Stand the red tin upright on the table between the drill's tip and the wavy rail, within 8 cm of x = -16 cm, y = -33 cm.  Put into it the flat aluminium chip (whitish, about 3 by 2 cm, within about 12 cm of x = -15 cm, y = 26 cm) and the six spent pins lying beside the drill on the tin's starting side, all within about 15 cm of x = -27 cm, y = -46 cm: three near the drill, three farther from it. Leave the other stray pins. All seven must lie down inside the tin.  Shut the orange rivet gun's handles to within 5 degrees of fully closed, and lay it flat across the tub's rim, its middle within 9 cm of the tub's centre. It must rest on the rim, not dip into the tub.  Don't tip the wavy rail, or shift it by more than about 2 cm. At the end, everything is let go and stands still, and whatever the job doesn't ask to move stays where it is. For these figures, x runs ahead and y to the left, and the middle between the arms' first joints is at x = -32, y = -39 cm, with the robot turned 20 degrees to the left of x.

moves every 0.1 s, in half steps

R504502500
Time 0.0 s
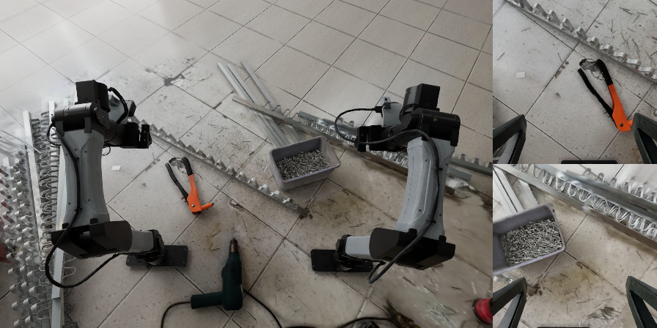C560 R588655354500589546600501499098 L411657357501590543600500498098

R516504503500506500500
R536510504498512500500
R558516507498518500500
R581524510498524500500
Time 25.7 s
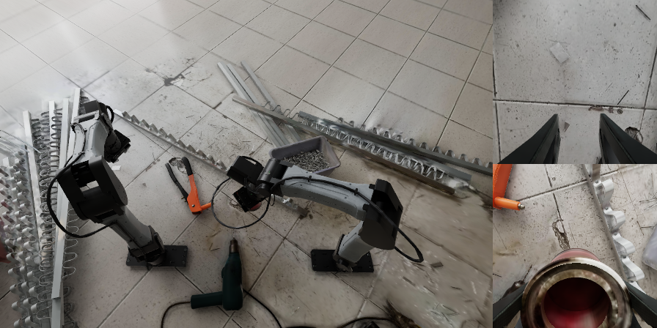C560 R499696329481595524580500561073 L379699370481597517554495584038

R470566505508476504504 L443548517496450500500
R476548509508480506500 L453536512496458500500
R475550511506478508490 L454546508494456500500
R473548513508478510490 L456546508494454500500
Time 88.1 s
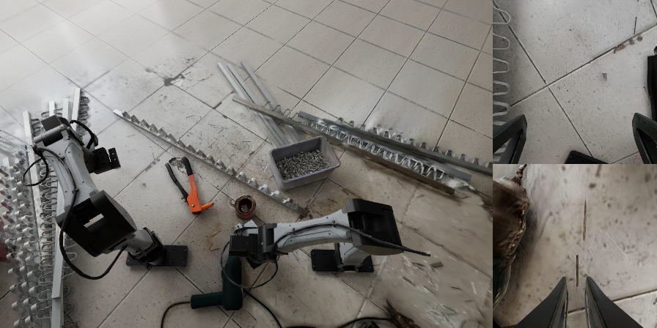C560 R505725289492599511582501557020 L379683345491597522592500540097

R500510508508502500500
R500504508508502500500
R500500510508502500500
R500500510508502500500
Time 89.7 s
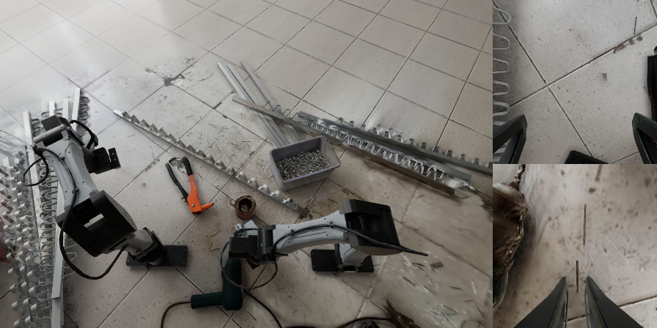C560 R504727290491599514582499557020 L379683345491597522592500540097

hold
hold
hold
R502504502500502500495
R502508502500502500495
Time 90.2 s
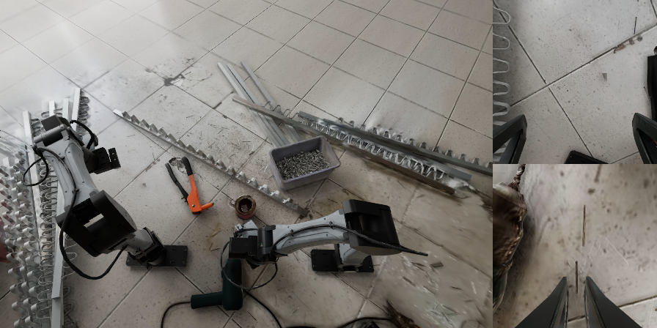C560 R505727290492599514582499557017 L379683345491597522592500540097

R502512502500502500494
R504514502500500500494
R500514502500500500495
R496510502500500502495
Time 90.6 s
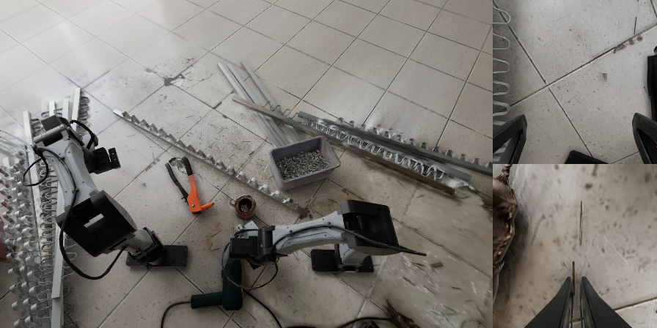C560 R505728290493599514582498557010 L379683345491597522592500540097

R496510502500500502495
R498510502500500500495
R502510504500500500496
R504508504
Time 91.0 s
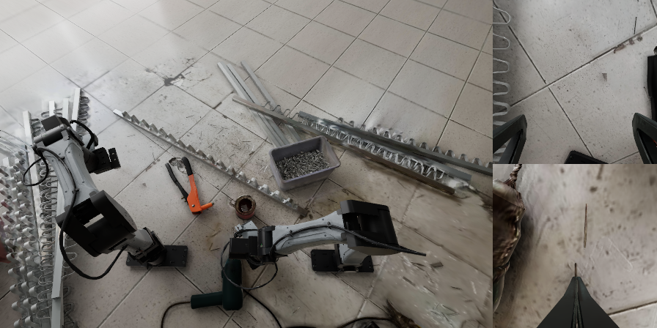C560 R504728290491599514582499557000 L379683345491597522592500540097

R504510504
R504508502
R504476504500496498507
R504444504500490498500
R499414514500480500500
R491390522500470504500
R490398537500466504500
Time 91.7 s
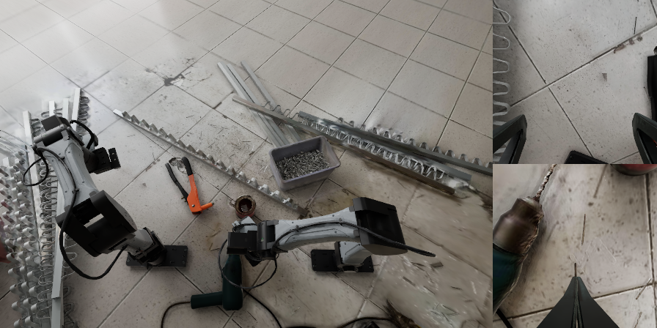C560 R503717292490598515577498563001 L379683345491597522592500540097

R496416544498464500500
R498444550498464496500
R495458552496464496500
R487470557494464500500
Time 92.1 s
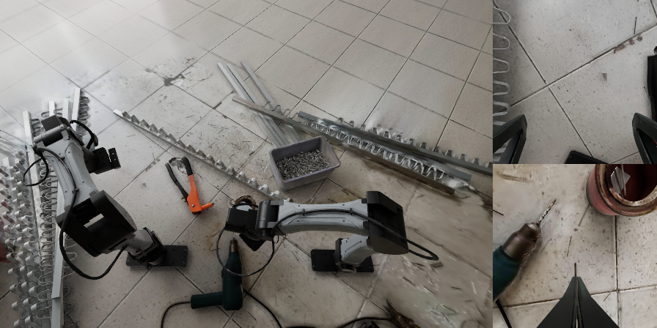C560 R502709302490598514569497572001 L379683345491597522592500540097

R479482561494464500500
R475494567494464500500
R471498567494464502500
R476496543494470504500
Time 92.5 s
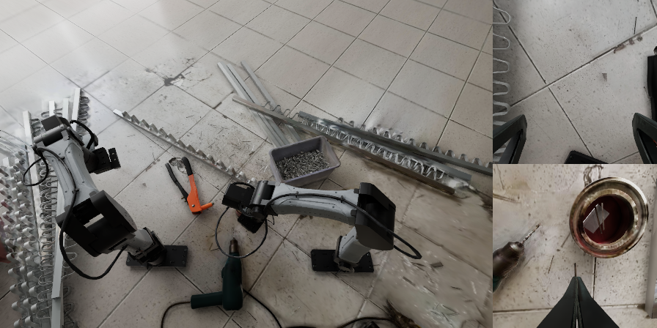C560 R501709314491599512560496580001 L379683345491597522592500540097

R474494539496472506500
R472492535496474508500
R470492539496476508500
R474492539496480508500
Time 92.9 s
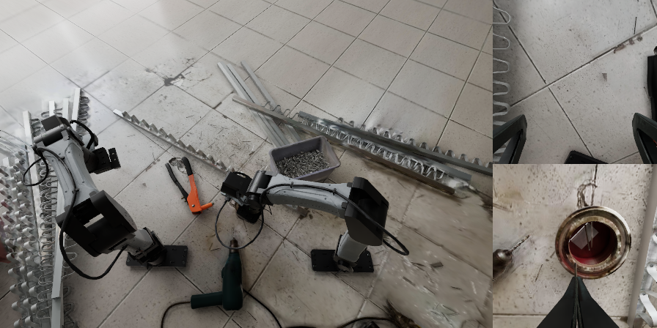C560 R499709321491599510552496585001 L379683345491597522592500540097

R477492523496484508500
R477490517496486508500
R479492515496488508500
R479492519496490508500
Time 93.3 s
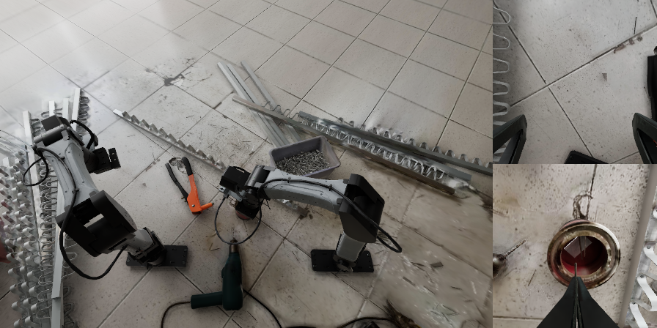C560 R498709323491599510548496588001 L379683345491597522592500540097

R481492519494490508500
R481492517494490508500
R481492517494490508500
R483492513496492508500
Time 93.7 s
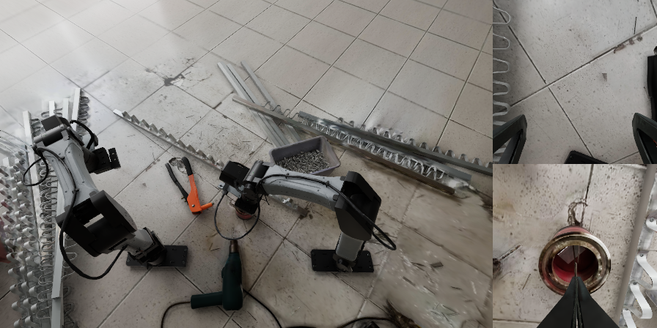C560 R497710327490599509545496589001 L379683345491597522592500540097

R484492507496492508500
R486492503496494508500
R484492503496496508500
R484492503494496508500
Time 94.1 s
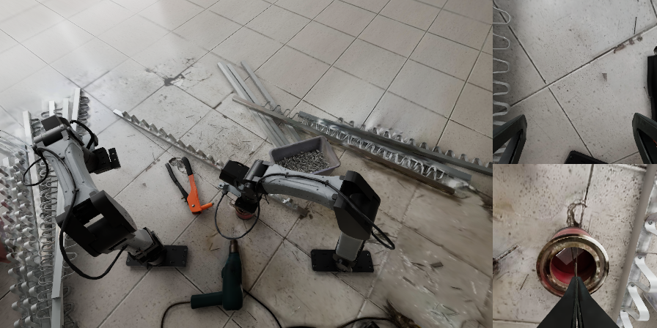C560 R497710327490599509544496590001 L379683345491597522592500540097

R486492501494496508500
R486492501494498508500
R486490501496498508500
R486490501496498508500
R486492501496498508500
R486492501496498508500
R486490501496498508500
R486492501496498508500
R486492501496498508500
R486490501496498508500
R486490501496498508500
R486492501496498508500
R486492501496498508500
R486490501496498508500
R486492501496498508500
R486492501496498508500
R486490501496498508500
R486492501496498508500
R486492501496498508500
R486490501496498508500
R486492501496498508500
R486504501496498508500
R484514501496498508500
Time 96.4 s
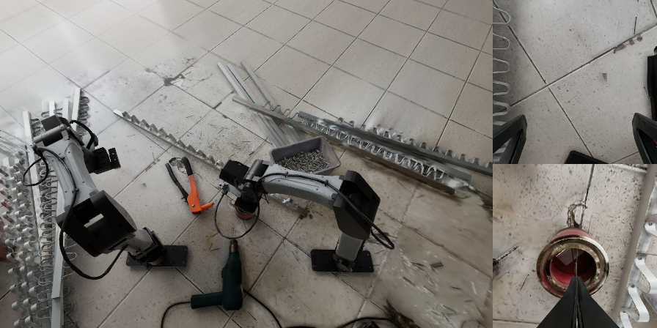C560 R496710328489599509544496590001 L379683345491597522592500540097

R484518501496498508500
R488524501494498506500
R490522498494498506500
R488520499496498506500
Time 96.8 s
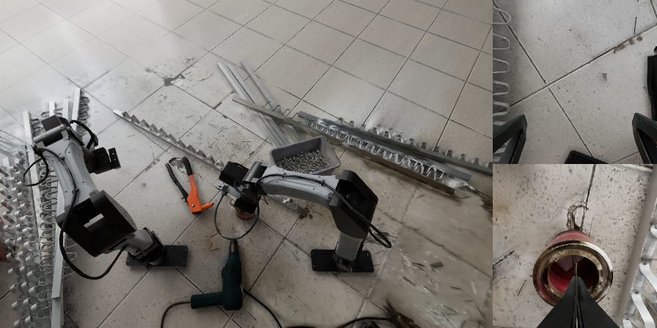C560 R496713328490599509544496590001 L379683345491597522592500540097

R488520499496498506500
R488520501496498508500
R490520498496498506500
R490514498496498506500
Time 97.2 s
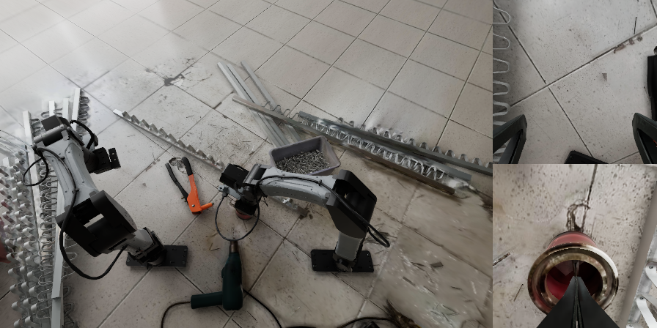C560 R496716328490599509544496590001 L379683345491597522592500540097

R488508501496498506500
R490504498496498508500
R490502498496498506500
R492502498494498506500
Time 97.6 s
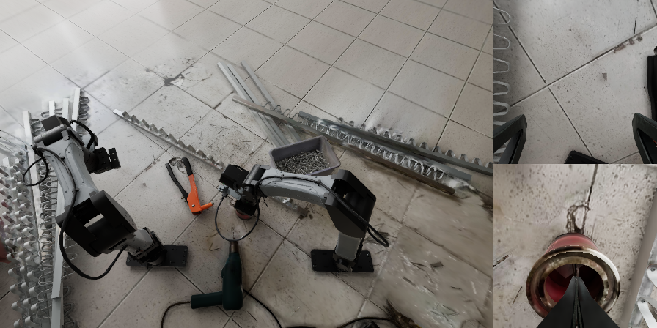C560 R496716328489599509544496590001 L379683345491597522592500540097

R490500498494498506500
R490500498496498506500
R490500498496498506500
R490500498494498506500
R490500498494498506500
R490500498496498506500
R490500498496498506500
R490500498496498506500
R490500498496498506500
R490500498496498506500
R492500498496498506500
R494500498496498504500
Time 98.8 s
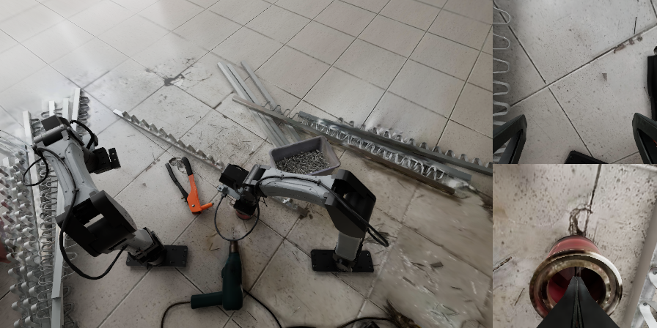C560 R495716328487599508543498590001 L379683345491597522592500540097

hold
hold
hold
R500500500498500502520
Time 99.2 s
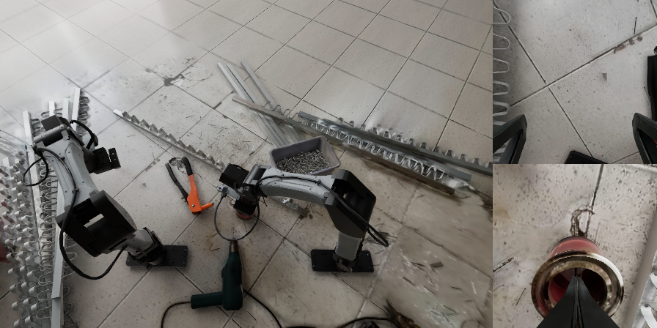C560 R495716327487599508543499590001 L379683345491597522592500540097

R500500500498500500520
R500478500500500500513
R502456500
R503438482500506500500
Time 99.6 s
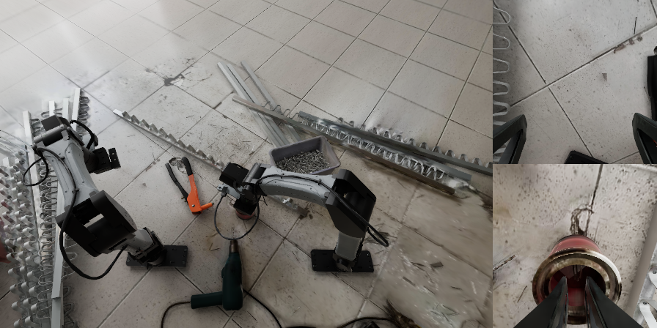C560 R495716327487599507543499590020 L379683345491597522592500540097

R504428464500514502500
R513444443500522502500
R515454429502528502500
R517472427502534502500
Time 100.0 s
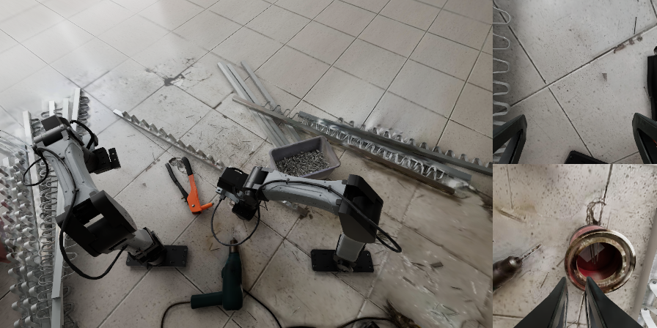C560 R494709319486599506549501587020 L379683345491597522592500540097

R523488431502538498500
R523498439504542498500
R521502447506544500500
R518516455506546502500
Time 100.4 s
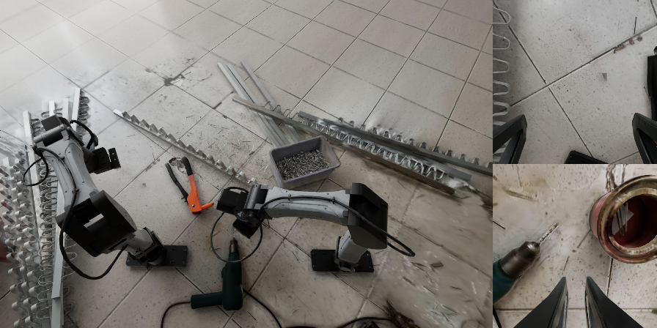C560 R497711307491599507561500579020 L379683345491597522592500540097

R512528465508548506500
R505538478508544508500
R498536490508540508500
R490530498508534510500
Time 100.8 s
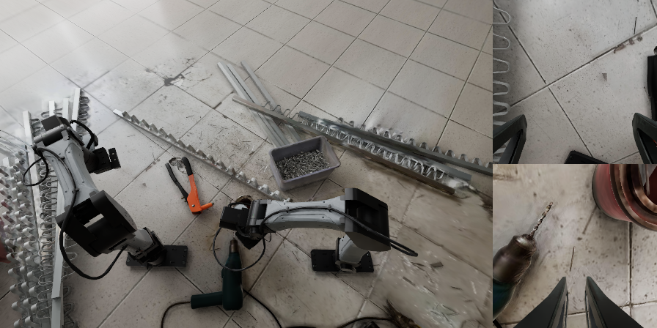C560 R500718302494599509573498568020 L379683345491597522592500540097

R490526502508530508500
R494522502508522504500
R496520504508516502500
R496518506508512502500
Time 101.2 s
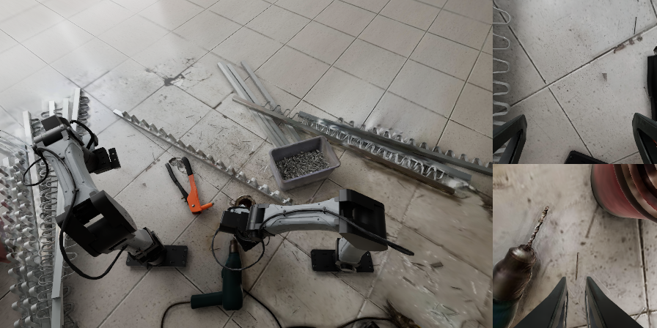C560 R499722301492599510580500560020 L379683345491597522592500540097

R500518506508508502500
R502518504508506502500
R502518504508506500500
R500518504508506500500
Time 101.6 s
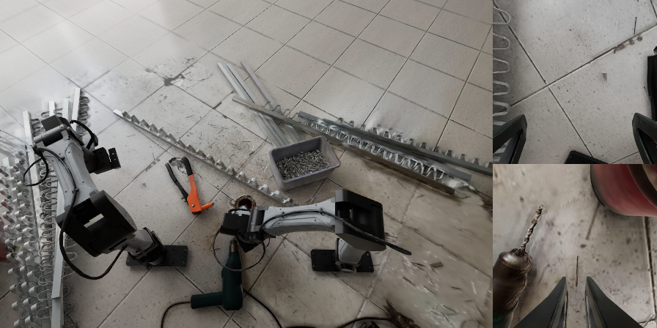C560 R499725301492599511581500558020 L379683345491597522592500540097

R500514506506506500500
R502508506506504500500
R502502506506504500500
R502500506506504500500
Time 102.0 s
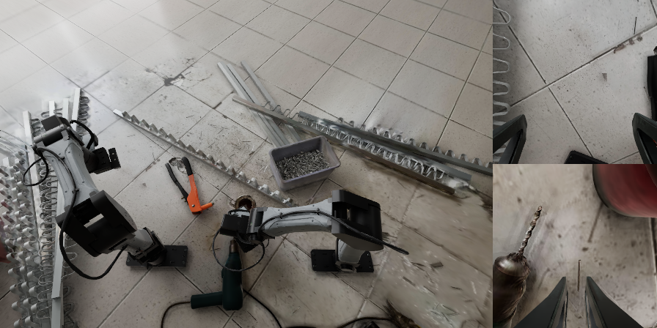C560 R499727301492599511582500558020 L379683345491597522592500540097

R504500506506504500500
R504500506506504500500
R504500506506504498500
R504498506506504498500
R504498506506502498500
R504498506506502498500
R504498506506502498500
R504498506506504498500
R504498506506502498500
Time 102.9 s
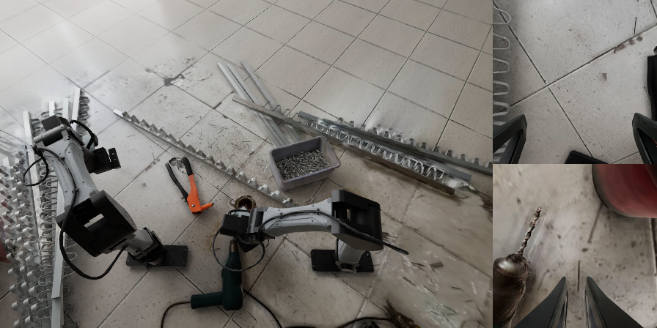C560 R498727301491599511582501558020 L379683345491597522592500540097

R504498504506502498500
R504498504506502498500
R504498504506502498500
R504498504
R504498504
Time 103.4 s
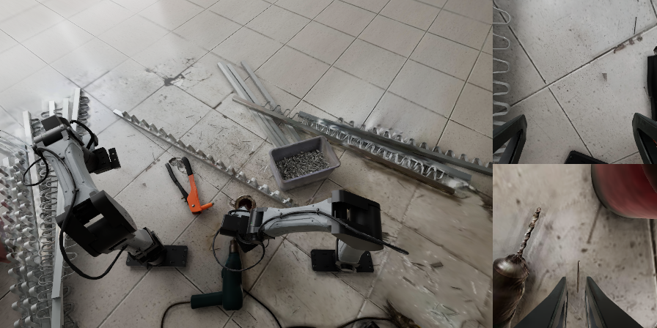C560 R499727301492599512582500557020 L379683345491597522592500540097

R504498504
R504498502
hold
hold
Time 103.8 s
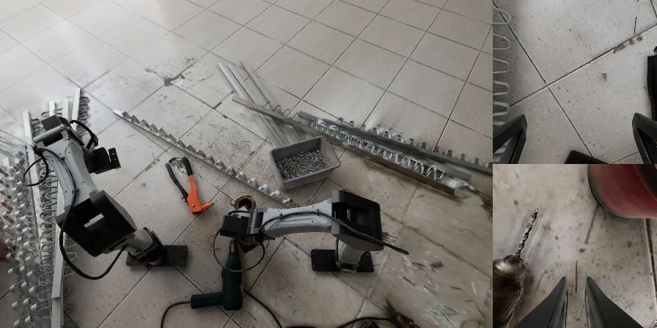C560 R499727302492599514582498557020 L379683345491597522592500540097

hold
hold
R500504502500500500495
R500508502500500502495
R500510502500500502494
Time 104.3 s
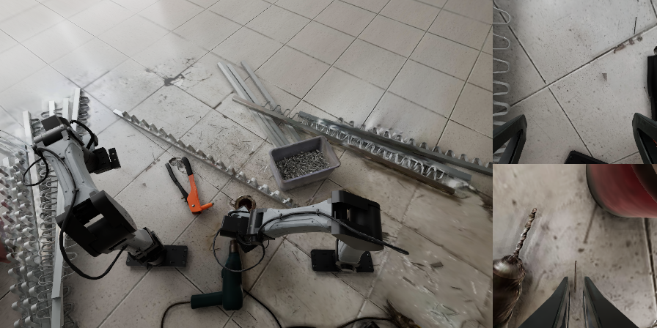C560 R499727302493599514582498557016 L379683345491597522592500540097

R500514502500500500494
R498512502500500502495
R496512502500500502495
R498510502500500502495
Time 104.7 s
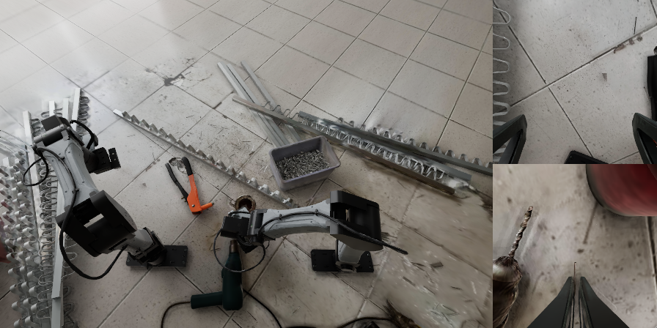C560 R499728302492599514582498557007 L379683345491597522592500540097

R498508502500500502495
R500508502500500500495
R502508502
R502508502
R502508502
R502476502500494500500
R502442502500486500507
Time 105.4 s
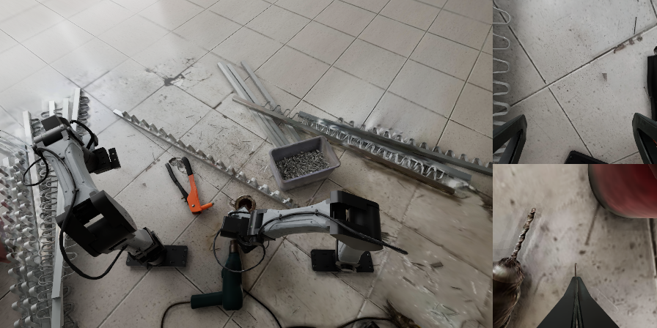C560 R499728302493599514582498557000 L379683345491597522592500540097

R500408504500474500500
R494380508500464504500
R491386518498460504500
R499410530498460500500
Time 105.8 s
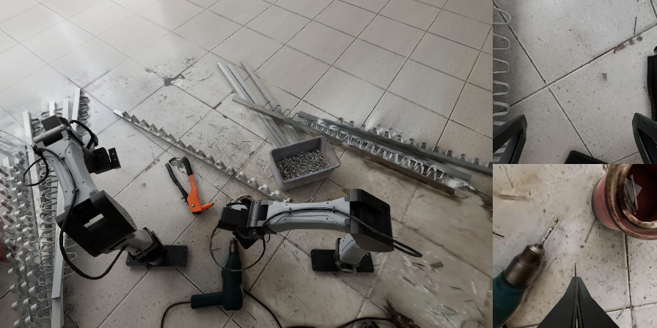C560 R497715303489598515575498567001 L379683345491597522592500540097

R506444542496460496500
R504462546496460498500
R497476552494460500500
R487486557494462502500
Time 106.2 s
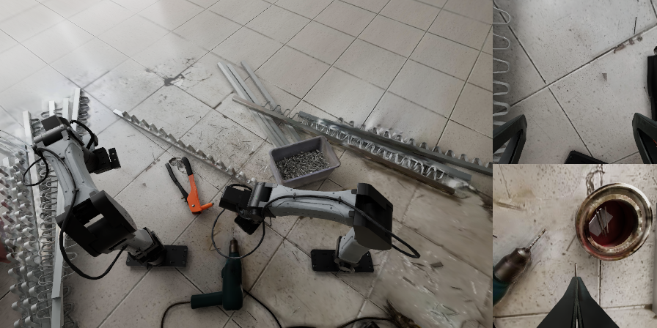C560 R498708313490599513563497577001 L379683345491597522592500540097

R484492539494468502500
R484498533494470502500
R483496529496472504500
R481492531496476506500
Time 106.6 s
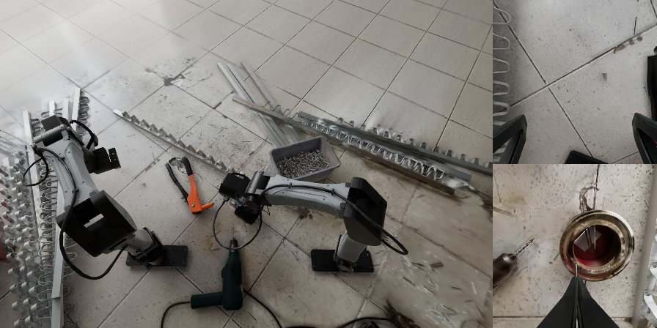C560 R498709320491599510554496584001 L379683345491597522592500540097

R483492531496480506500
R483490519496484508500
R481492515496484508500
R481492513496486508500
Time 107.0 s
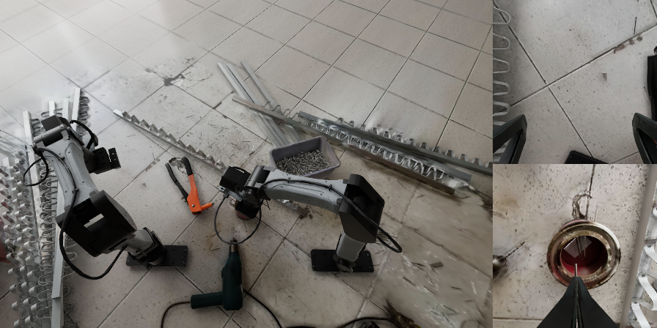C560 R498710324491599510549496587001 L379683345491597522592500540097

R481492517496488508500
R481492519496488508500
R481490519496488508500
R481490517496488508500
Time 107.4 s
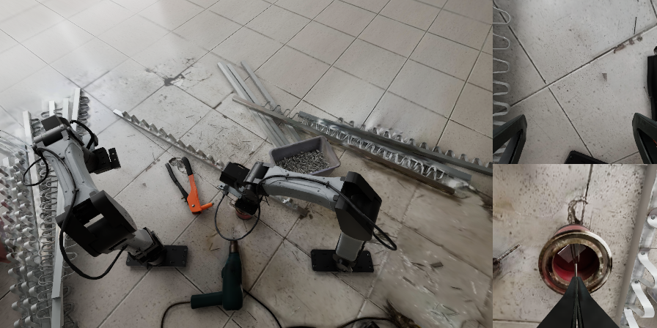C560 R497710327490599509546496589001 L379683345491597522592500540097

R483490511496490508500
R484490505494492508500
R484490501494494508500
R484490501494496508500
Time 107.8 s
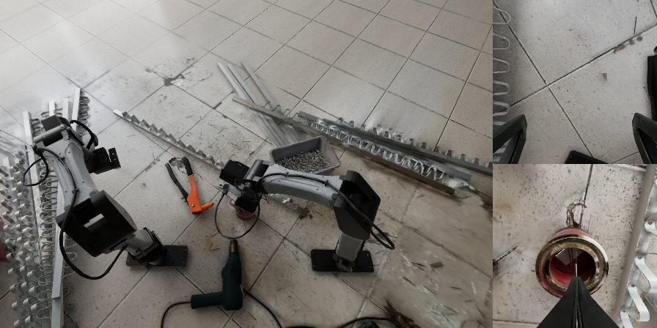C560 R497710328490599509544496590001 L379683345491597522592500540097

R486490499496496508500
R486490499496496508500
R486490499496496508500
R486490501496496508500
R486490501496496508500
R486490499496496508500
R486490499496496508500
R486490499496496506500
R486490501496496506500
R486490501496496508500
R488492499496496506500
R488492499496496506500
R488492499496496506500
R488492499496496506500
R488492499496496506500
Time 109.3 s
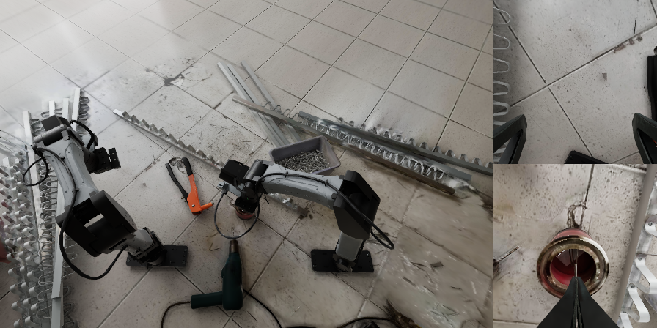C560 R496710328489599509544497590001 L379683345491597522592500540097

R488492499496496506500
R492494500496498506500
R496498500
hold
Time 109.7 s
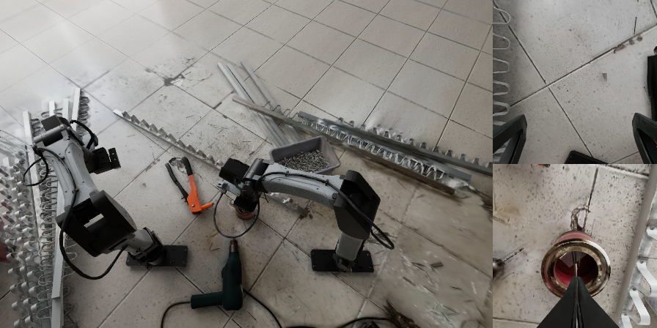C560 R495709327487599507543499590001 L379683345491597522592500540097

hold
hold
R498512500
R498522500
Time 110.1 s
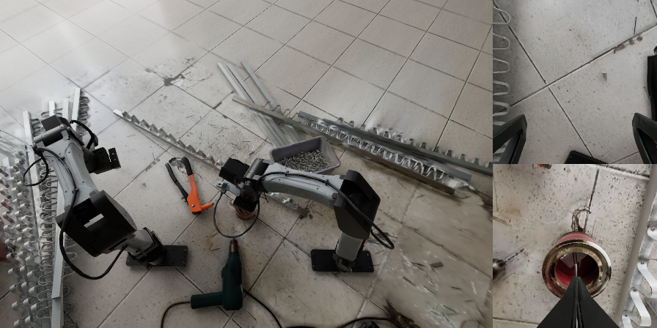C560 R495709327487599507543500590001 L379683345491597522592500540097

R500528498
R502532498
R502530498
R500528500
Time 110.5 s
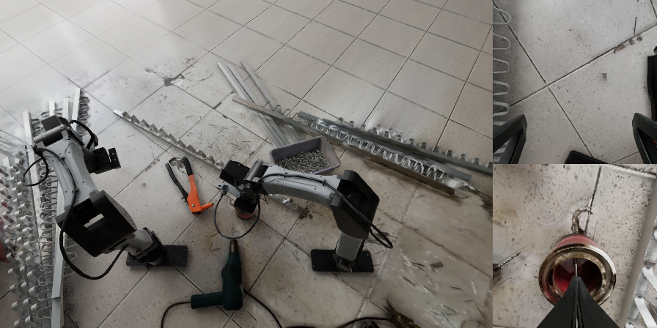C560 R495712327486599507543500590001 L379683345491597522592500540097

R502528498
R502528498
R502528498
R502522498
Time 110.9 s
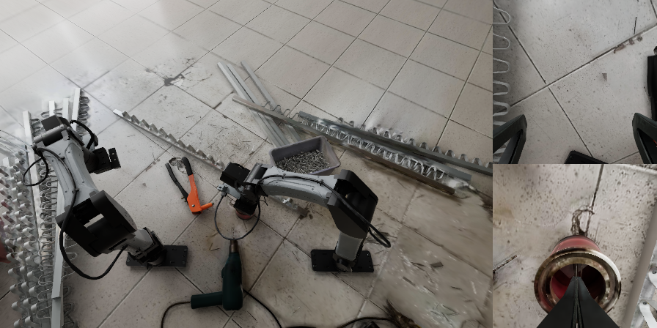C560 R495715327486599507543500590001 L379683345491597522592500540097

R502516498
R504512498
R504510498
R506510496
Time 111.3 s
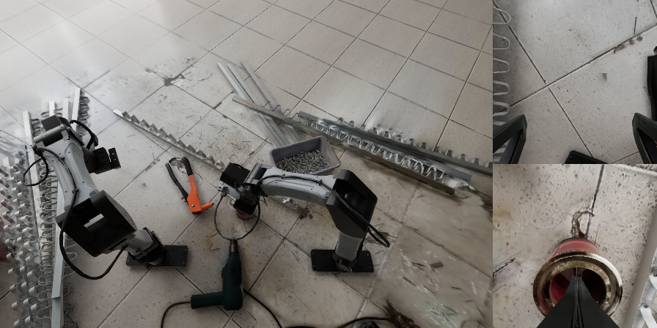C560 R494716328485599507543500590001 L379683345491597522592500540097

R506510496
R506510496
R506510496
R506510496
R506510498
R502506498
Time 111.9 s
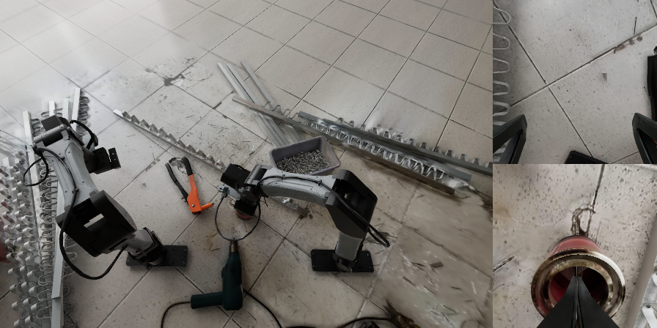C560 R495717327486599507543500590001 L379683345491597522592500540097

hold
hold
hold
R500502500500500498520
R500500500500500498520
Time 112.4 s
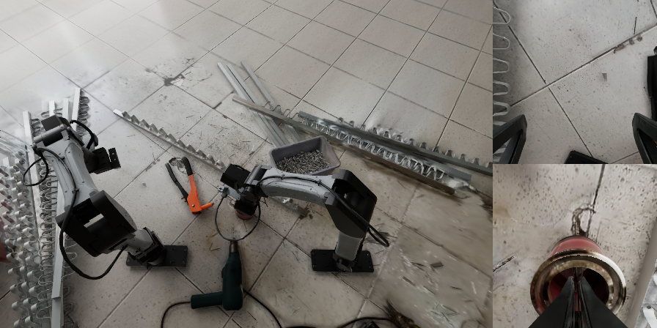C560 R495717327486599507543500590007 L379683345491597522592500540097

R500480500500500500513
R500456500
R515436485500506500500
R529420473500512500500
